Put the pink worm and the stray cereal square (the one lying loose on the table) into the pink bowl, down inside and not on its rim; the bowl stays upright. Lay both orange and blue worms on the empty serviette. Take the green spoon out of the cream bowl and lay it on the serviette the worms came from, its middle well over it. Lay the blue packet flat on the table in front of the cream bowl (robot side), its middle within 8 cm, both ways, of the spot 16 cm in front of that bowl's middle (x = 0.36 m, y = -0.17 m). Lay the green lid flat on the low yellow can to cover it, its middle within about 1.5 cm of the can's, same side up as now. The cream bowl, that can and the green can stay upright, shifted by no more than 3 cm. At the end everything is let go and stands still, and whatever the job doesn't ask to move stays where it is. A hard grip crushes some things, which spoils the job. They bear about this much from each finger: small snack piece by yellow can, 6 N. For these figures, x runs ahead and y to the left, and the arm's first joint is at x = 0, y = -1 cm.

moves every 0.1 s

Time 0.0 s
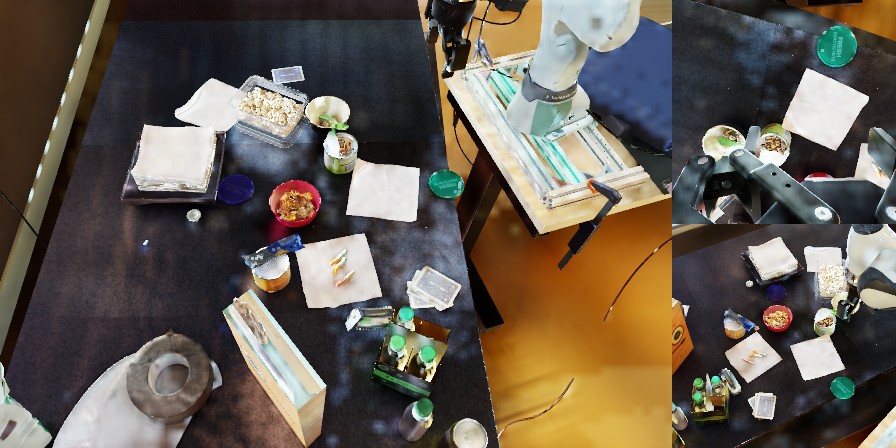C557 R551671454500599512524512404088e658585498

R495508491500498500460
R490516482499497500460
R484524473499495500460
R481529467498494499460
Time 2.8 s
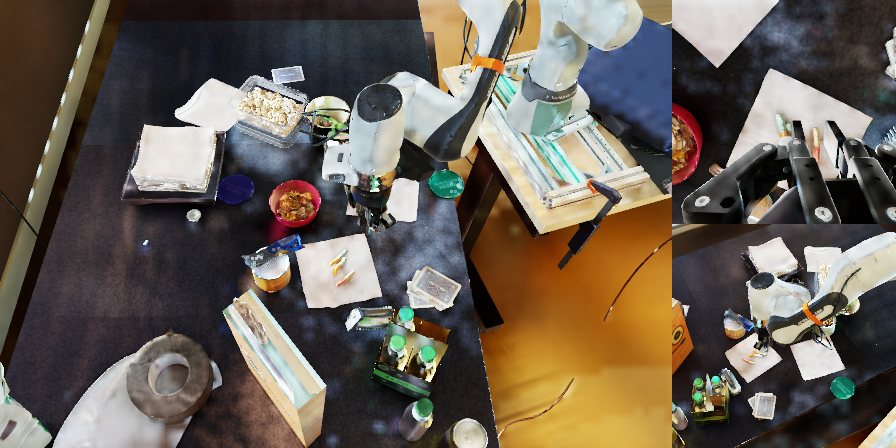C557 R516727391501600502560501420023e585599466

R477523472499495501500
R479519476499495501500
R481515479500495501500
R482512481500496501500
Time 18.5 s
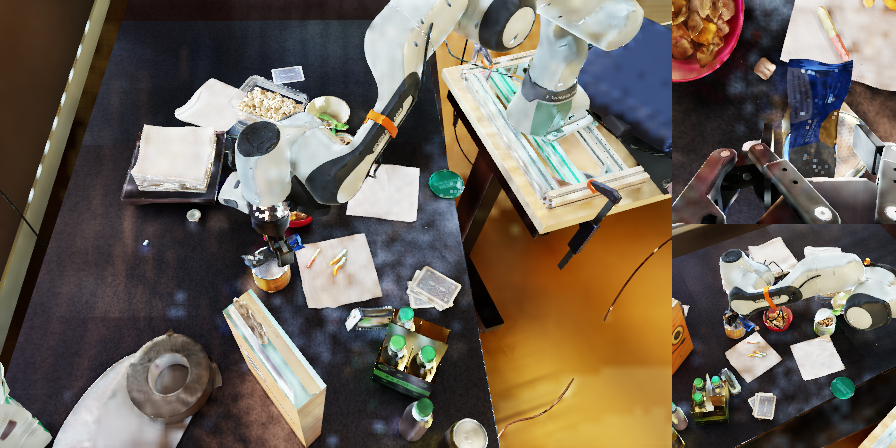C557 R469740385500600500546500411068e562639454

R501499500500500499460
R501499500500500499460
R501499500500500499460
R501499500500500499460
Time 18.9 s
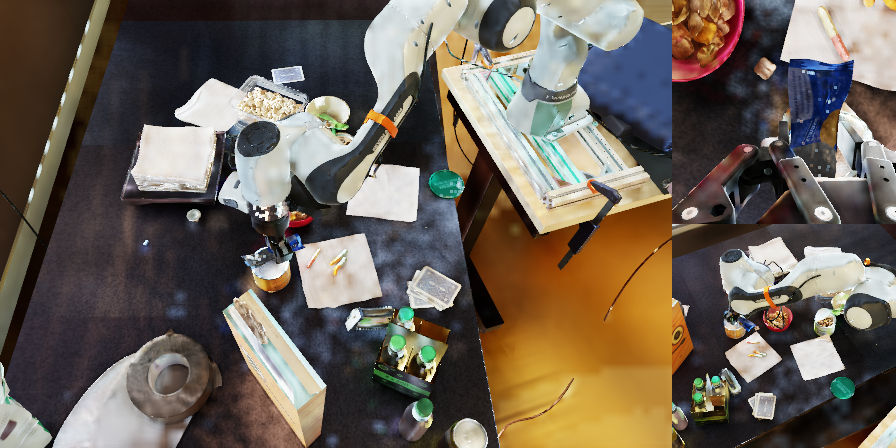C557 R468740385500600500546500411045e562639454

R501499500500500499460
R502487502500500499460
R503475504500499499460
R508467515500497499490
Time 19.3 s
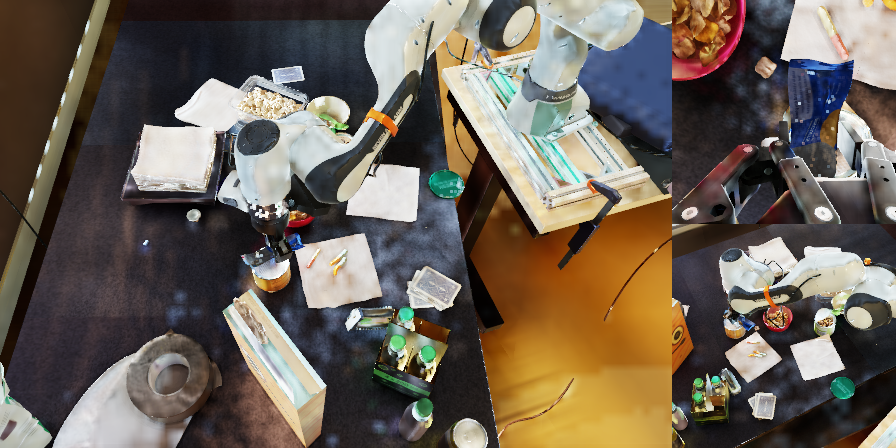C557 R468738385499600500546500411045e562637454

R514461525500495499490
R522464536500494499490
R528468543500493498490
R532473545499492499490
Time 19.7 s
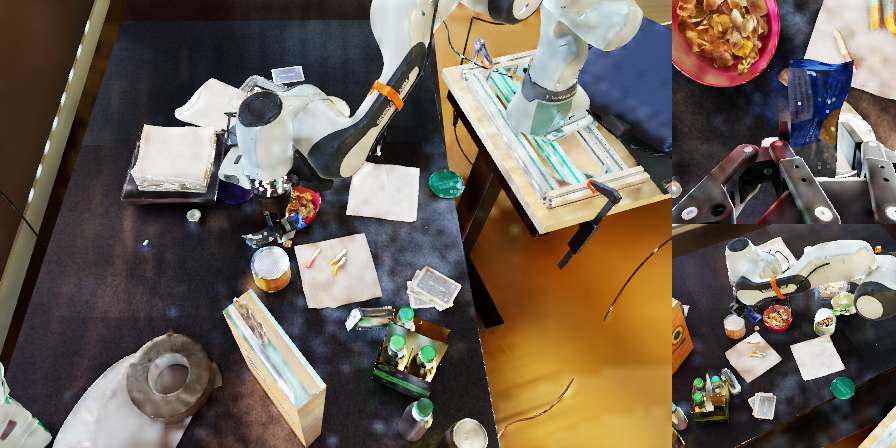C557 R470729394499600501549501413045e565626459

R534477545499492499490
R536480545499492499490
R537482545498492499490
R537483544498491500490
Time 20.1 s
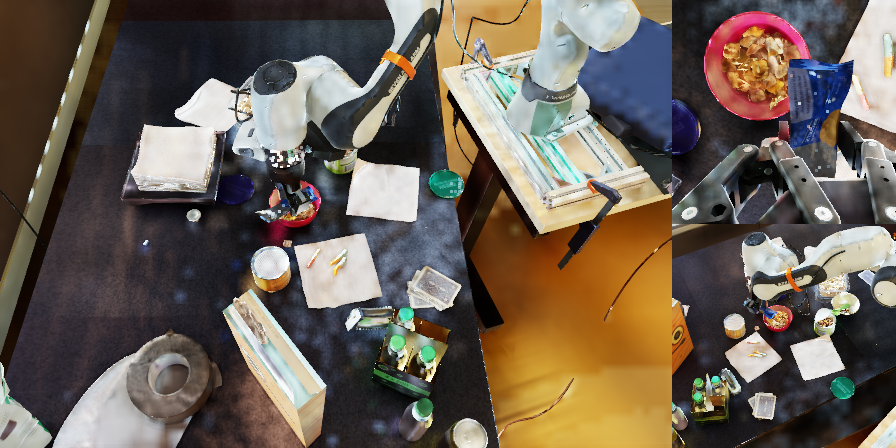C557 R476725405500600502554502416045e569615466

R536483544498492500490
R536484543497492500490
R535484542497492500490
R535485542497492500490
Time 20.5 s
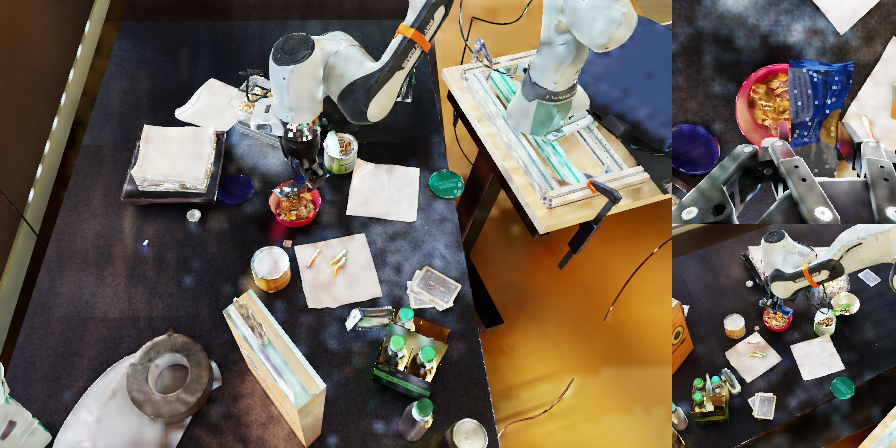C557 R484722420501600503560502420045e576604474

R534486541497492501490
R534487541497492501490
R533488540497492501490
R533489540497492501490
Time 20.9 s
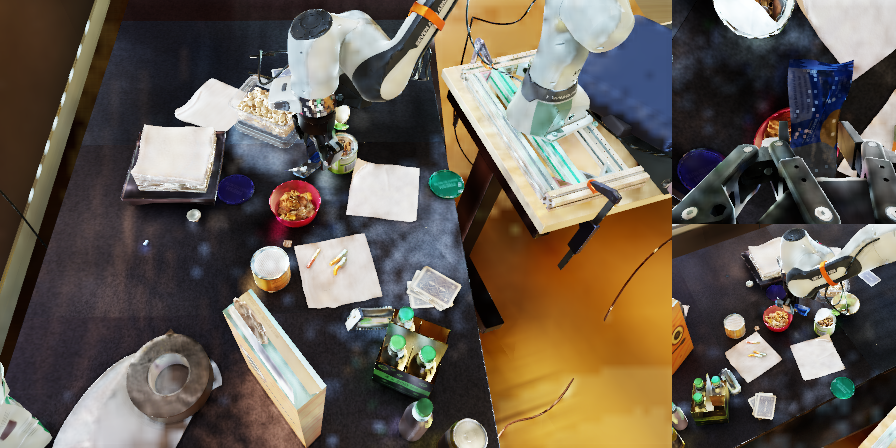C557 R492720433501600503565501424045e583596480

R532489540497492501490
R531490539497492501490
R530490539497492502490
R530491539497492502490
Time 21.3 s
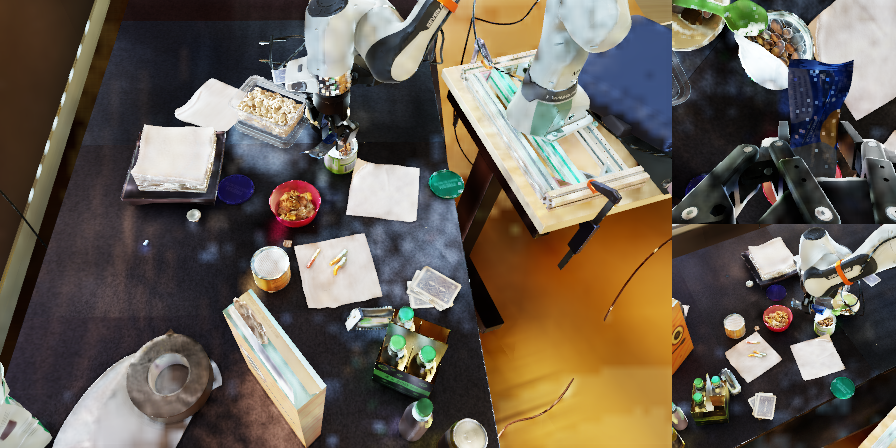C557 R498720445502600502570500428045e590591484

R529492539497493502490
R529493539497493502490
R528494539498492503490
R527496539498492503490
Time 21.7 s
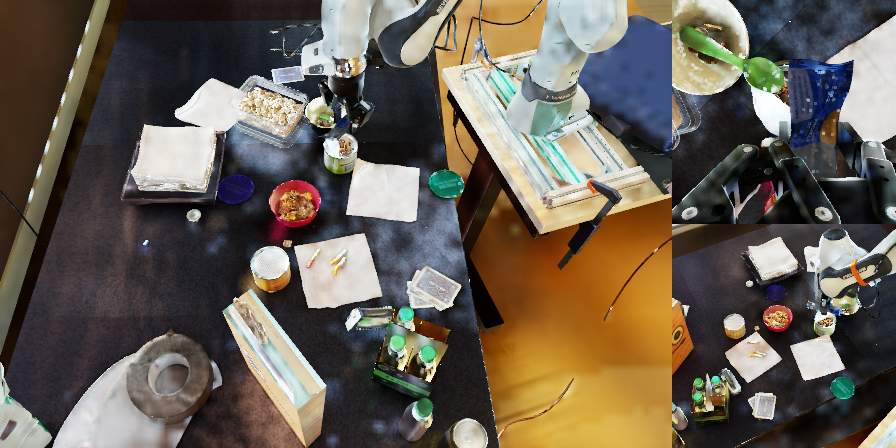C557 R507720459503600502574499433045e598587488

R526497540498492503490
R525498540498493503490
R524499540498493503490
R524501540498493503490
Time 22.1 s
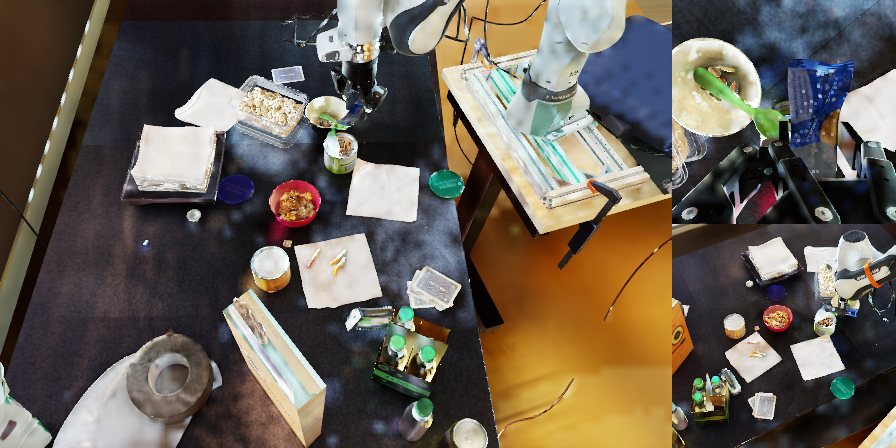C557 R513721470503600502578499437045e604585490

R524502539498492503490
R523504539498492503490
R522505538498492503490
R521508537498492503490
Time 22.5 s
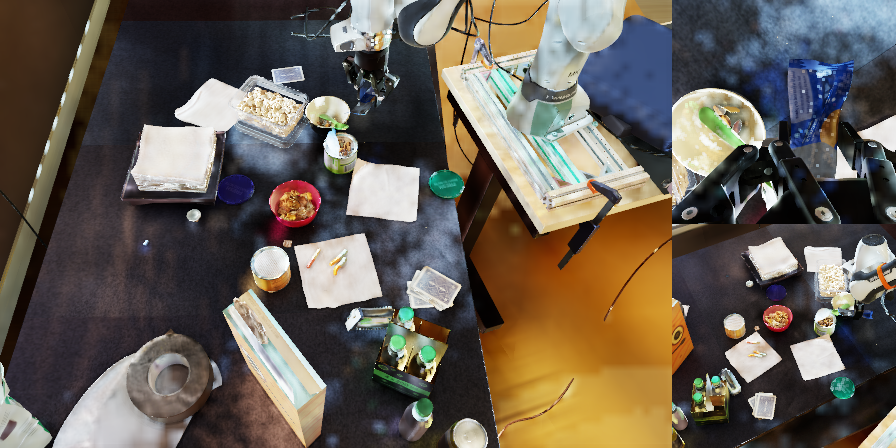C557 R522725484503600501582498443045e608583492

R520510537498493503490
R519514536499493503490
R518517535499493503490
R516522532499492503490
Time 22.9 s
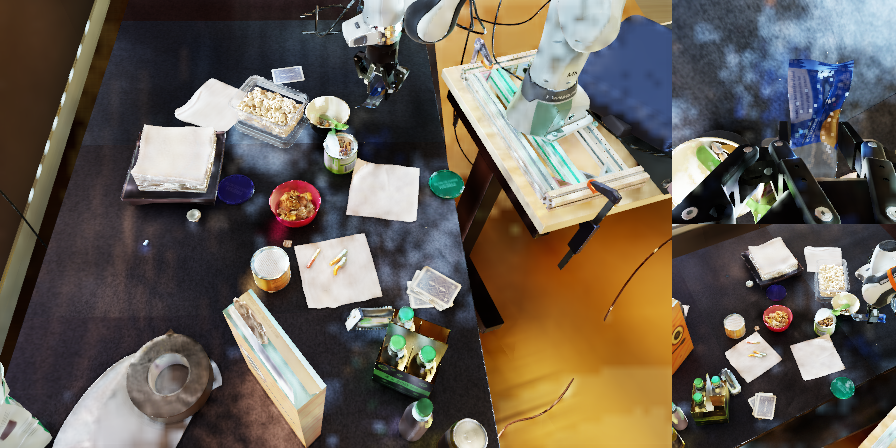C557 R528729494503600501585498447045e609583494

R514527530499492503490
R510533526499492503490
R507536521499492503490
R502529514500494502490
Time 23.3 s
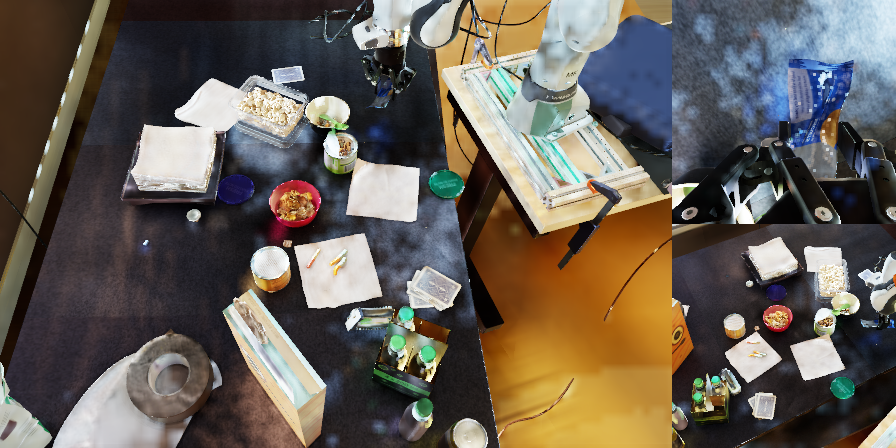C557 R533738503502600500588498453045e606584497

R498527510500494502490
R496524507500494502490
R494522506500494502490
R494520506500495502490
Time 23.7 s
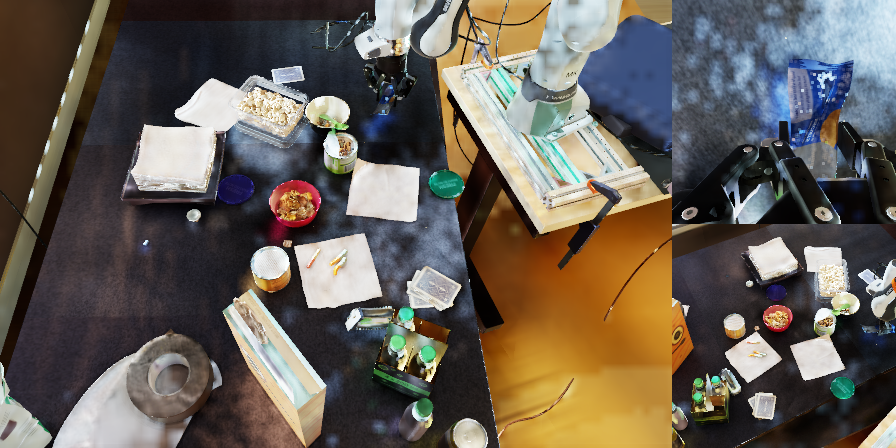C557 R535746505502600500590498456045e598587499

R492518505500496502490
R491515504500497503490
R490513504501497503490
R490511504501497502490
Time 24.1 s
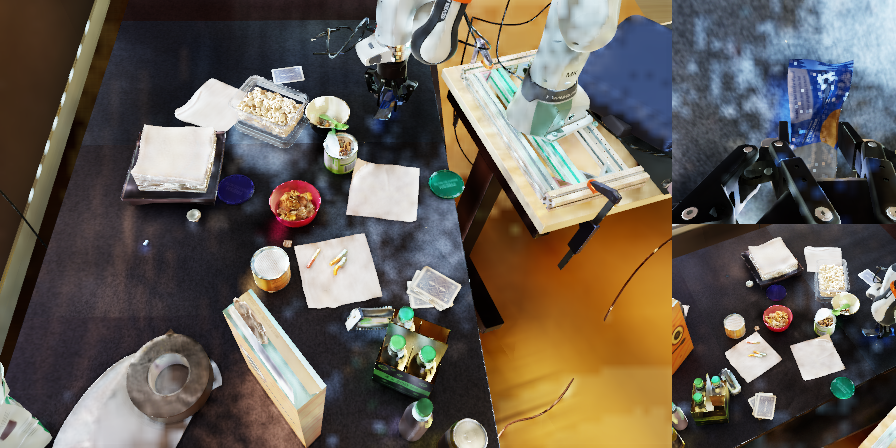C557 R536750505502600500591498458045e594590500

R490511504501497502490
R489509502500498502490
R489507501
R489506500
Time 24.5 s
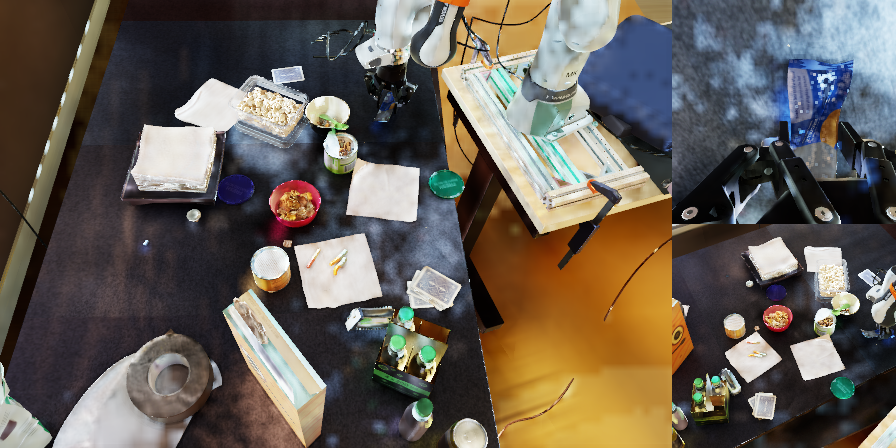C557 R536753506502600500591498458044e591591500

R489504501
R490502501500498502490
R490501501500498502490
R490500501500498503490
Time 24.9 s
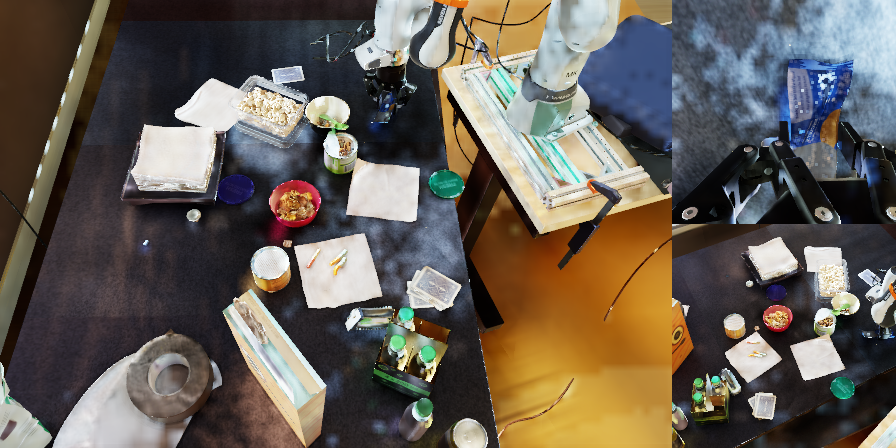C557 R535754506502600500591498458044e590591501

R490500501500498503490
R492500501
R495501500
R498501500
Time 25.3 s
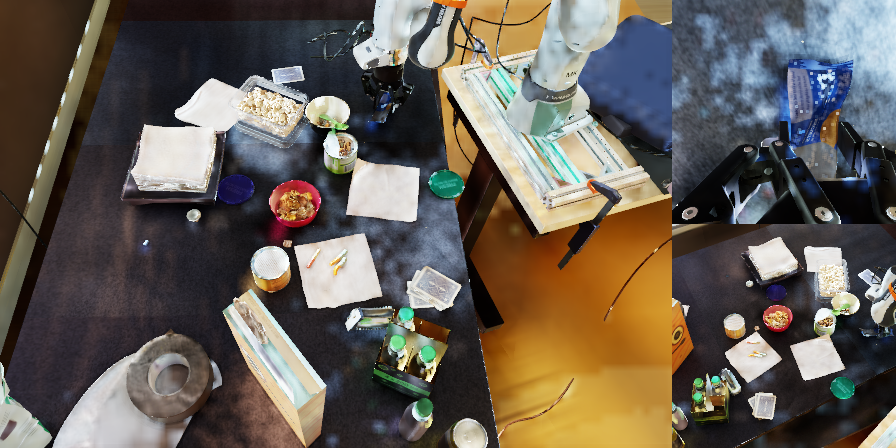C557 R533754506500600500591500459044e590592501

hold
hold
hold
hold
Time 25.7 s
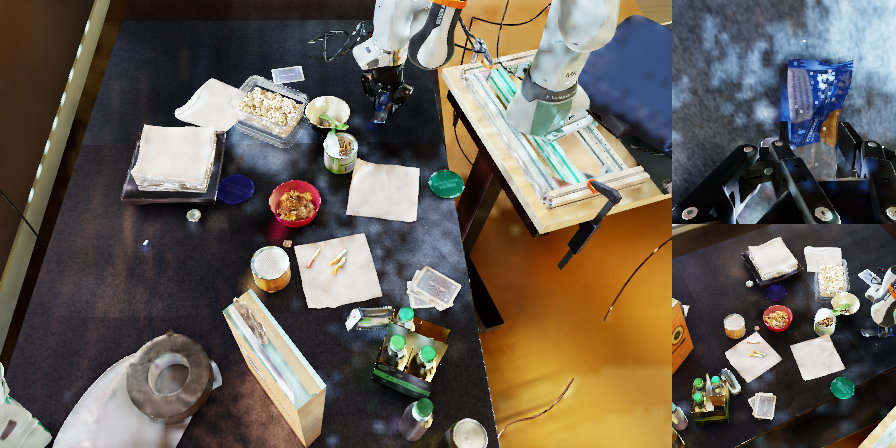C557 R533754506500600500592500460044e589592501

hold
R500499500500500500540
R500499500500500500540
R501488499500500500540
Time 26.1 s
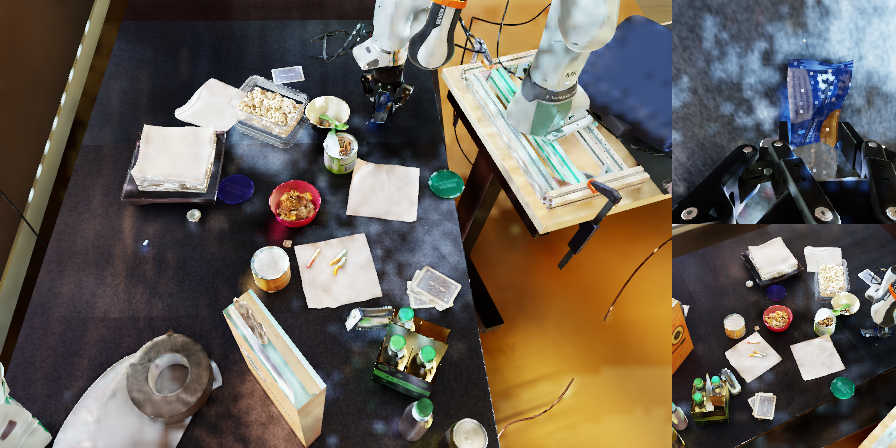C557 R533754506500600500592500460049e590592501

R501476499500500500540
R507469489500498499534
R515465479500497499525
R523469468500496499516
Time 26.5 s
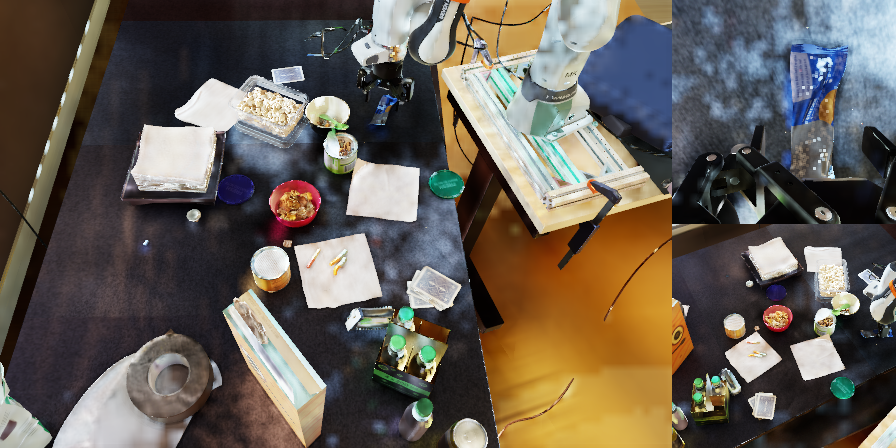C557 R532748503499600500593501463084e594589500

R530475462500496499507
R534481458501497498500
R535485457501498498500
R534488457500499498500
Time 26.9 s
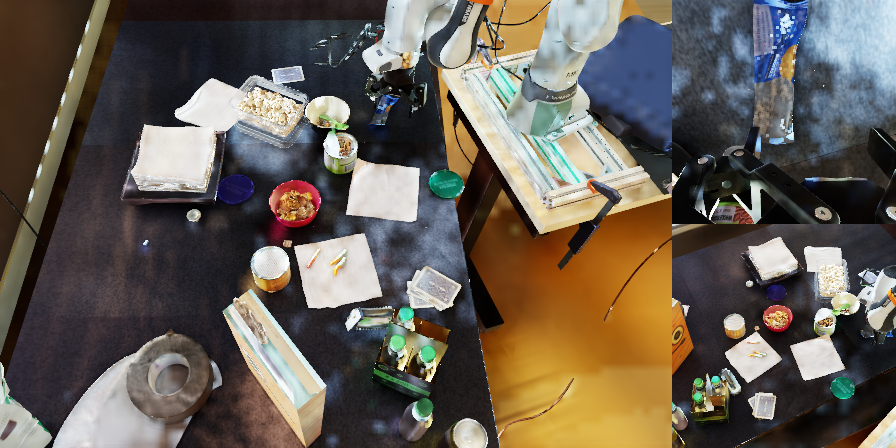C557 R538744491499600500595501469088e602586495

R533489458500498499500
R532491459500499499500
R531492459501499499500
R530493458501499500500
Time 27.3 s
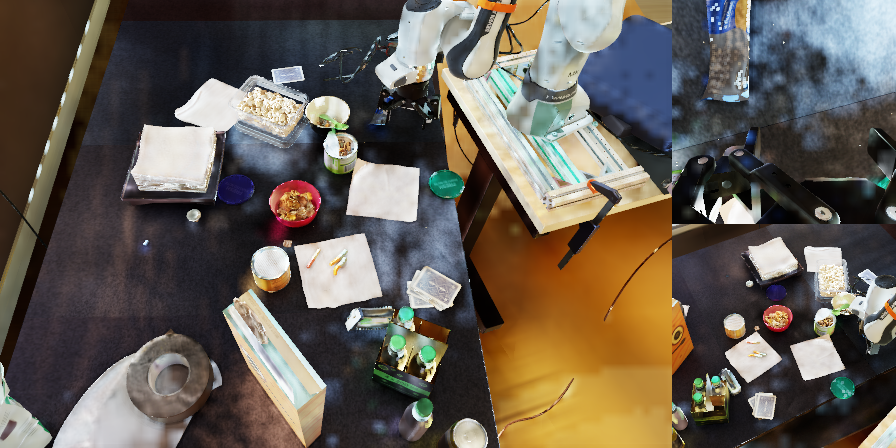C557 R545743480500600500596500473088e606584491

R529494459500499500500
R529494459500498500500
R528495460500499501500
R527496460500499501500
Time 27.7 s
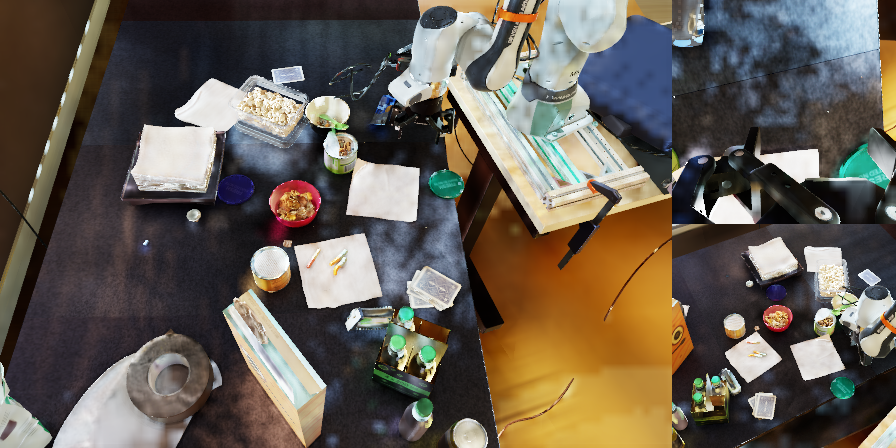C557 R552743466501600500598499479088e609583487

R528497460500499501500
R527497461500499501500
R527497461500499501500
R526498462500499501500
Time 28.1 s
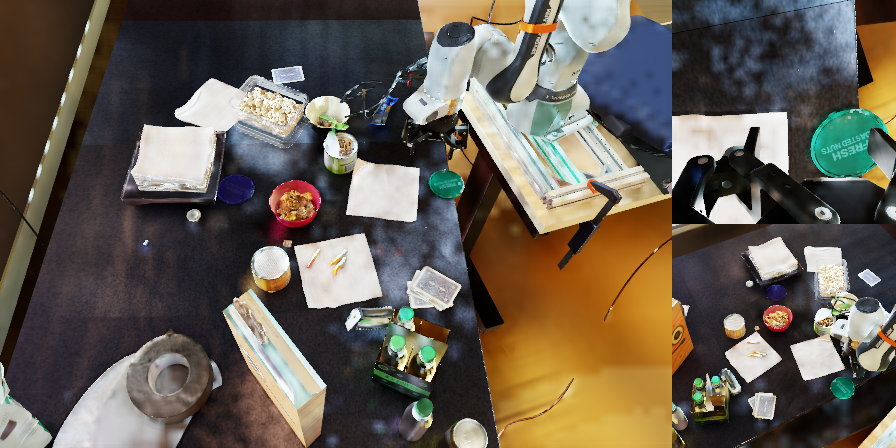C557 R559743453501600500599499483088e611583484

R525499464501499501500
R520499473
R517500478501500500500
R514500481
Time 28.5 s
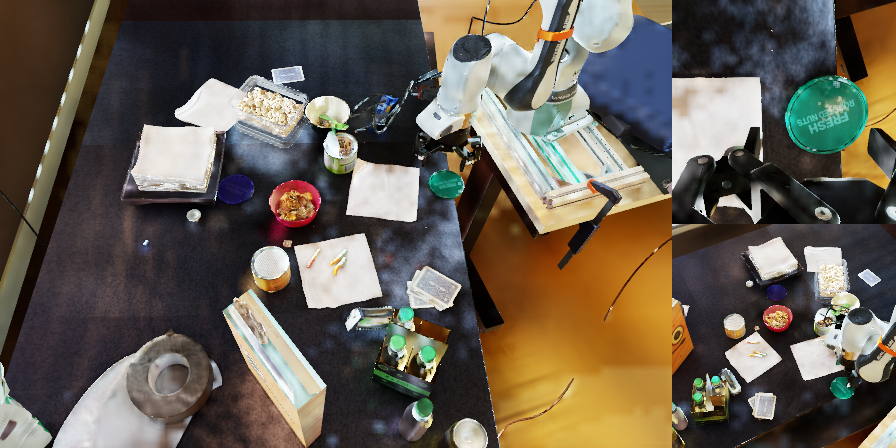C557 R564743445500600500599500486088e612583482

R513501483500500500500
R512501484
R510502485
R509502487
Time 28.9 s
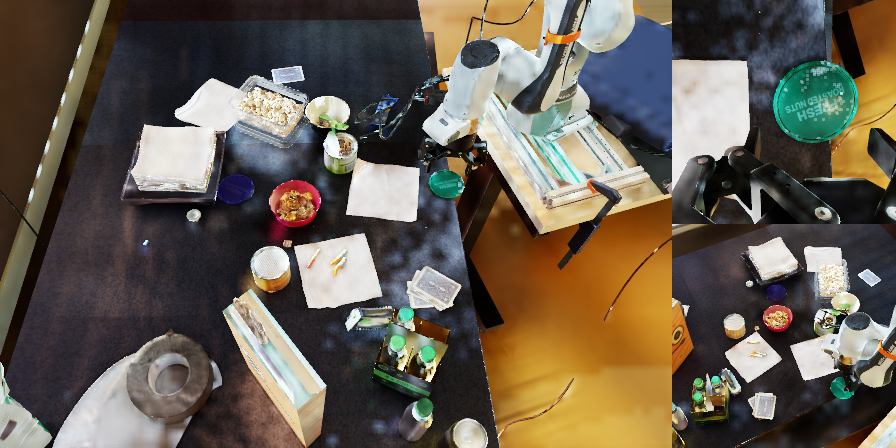C557 R567743441500600500599500488088e613583480

R508502487
R507502487500501500500
R507502487
R506502488
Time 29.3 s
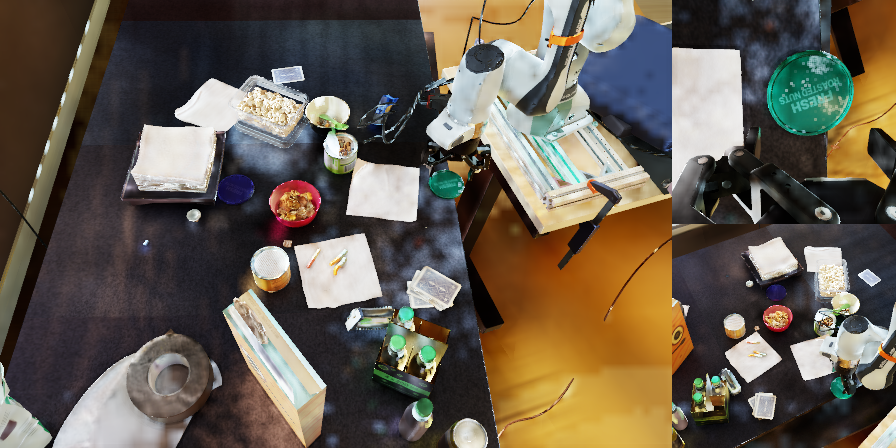C557 R568744438500600500599500489088e612583480

R505502491
R504501493
R503501495
R503501496
R503501496
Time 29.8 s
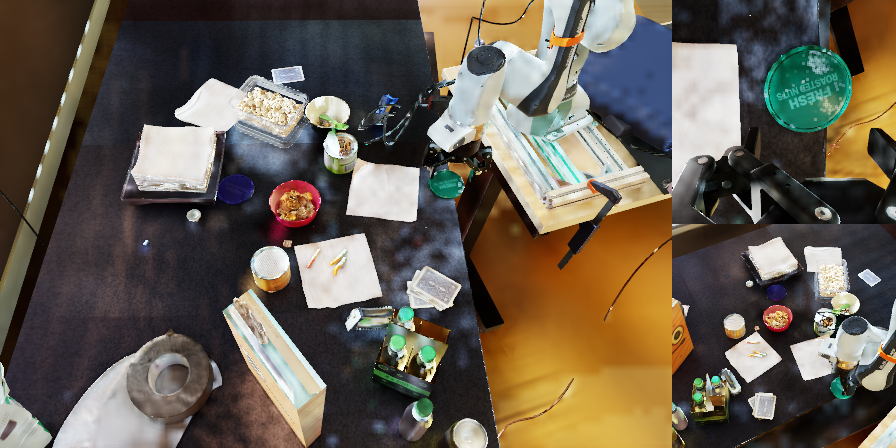C557 R569744437500600500599500489088e612584479

R503501496
R503501496
R501500498
R500500499
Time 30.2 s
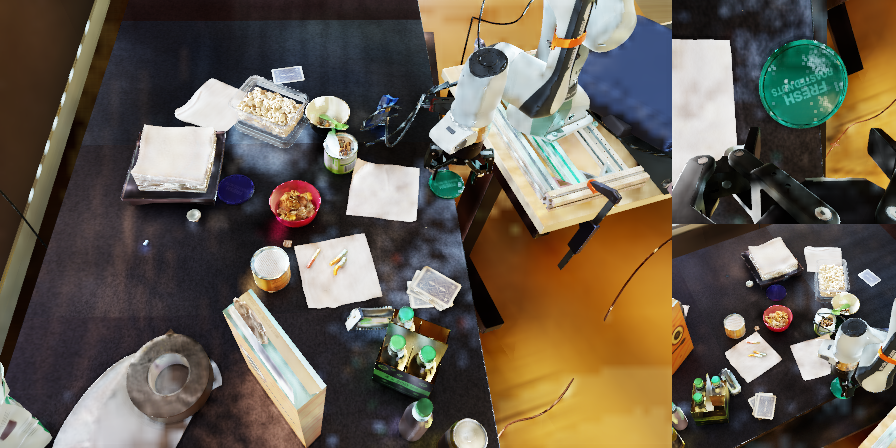C557 R570744436500600500599500487088e612584479

hold
hold
hold
hold
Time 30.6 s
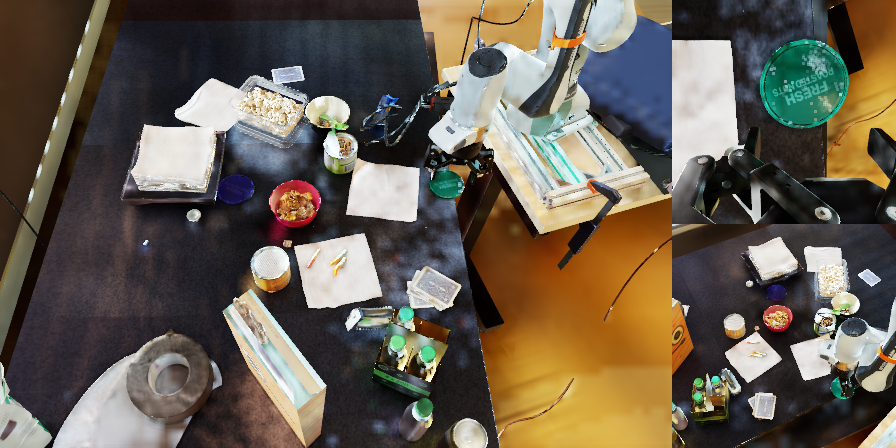C557 R569744436500600500599500487088e611584479

hold
hold
R499508500
R497517499
R496526498
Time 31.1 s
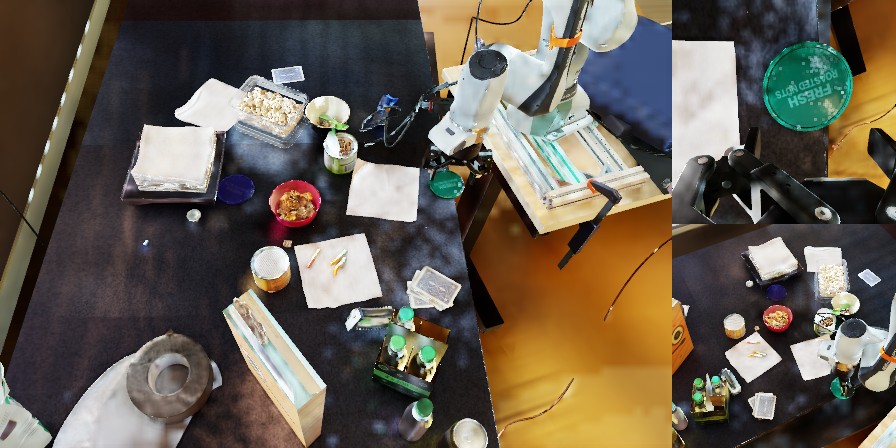C557 R569746436499600501599501488088e608585479

R497531497
R499527496
R500524495
R500520495
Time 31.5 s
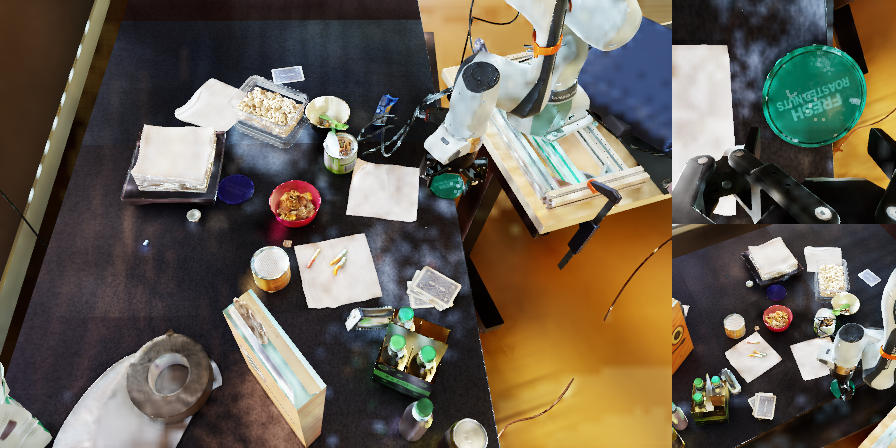C557 R568753437500600501599500487088e599589475

R499515495
R499513497
R499511499
R500509500
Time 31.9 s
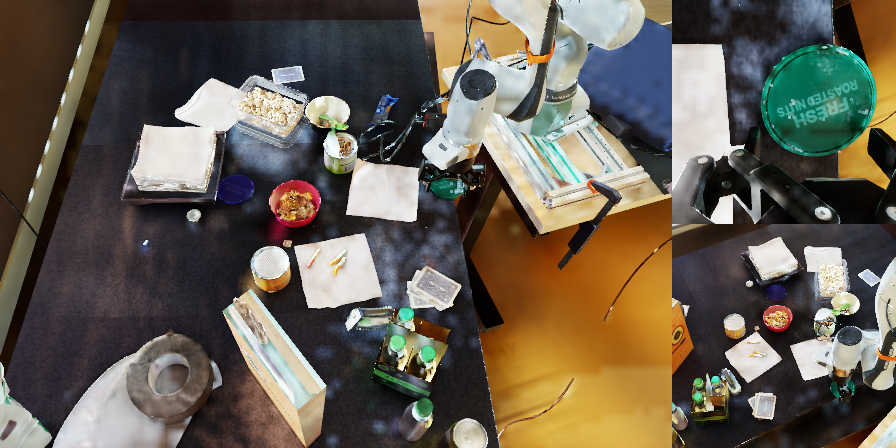C557 R568757437500600501599500487088e595591472

R501506502
R501504504
R501502504
R501500503
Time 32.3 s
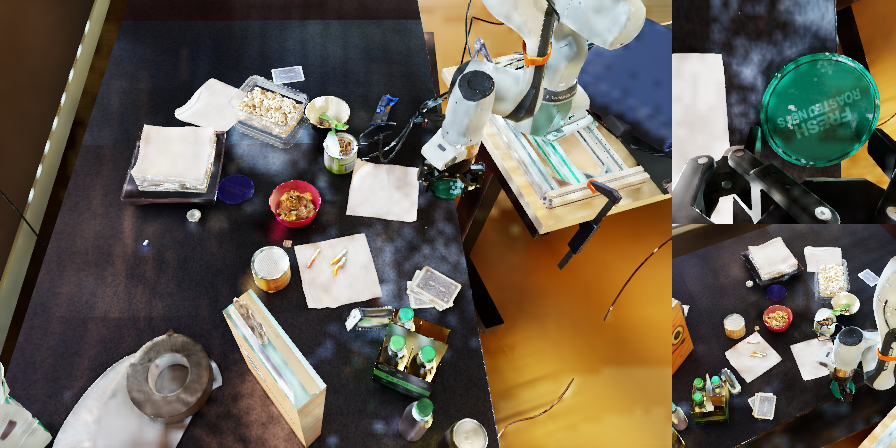C557 R568758438500600501599500487088e594592470

R502499501
R502499499
R503499499
R503499499
R503499500
